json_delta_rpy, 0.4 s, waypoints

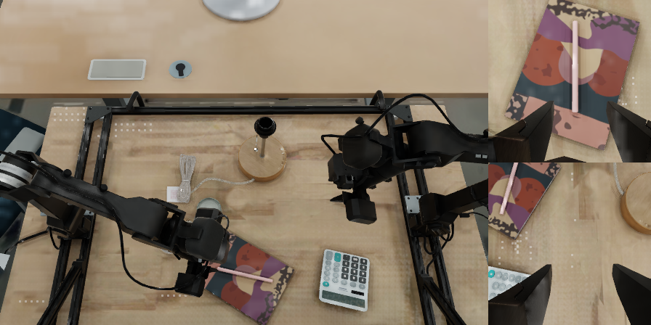R 21 -182 232, 1 47 -88, 100 -1 0, 44. L -110 84 132, -10 -46 -88, -97 23 -1, 39. Camera -297 20 1031, 43 0 -90, -1 -100 0

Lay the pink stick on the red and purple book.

{"done": true}
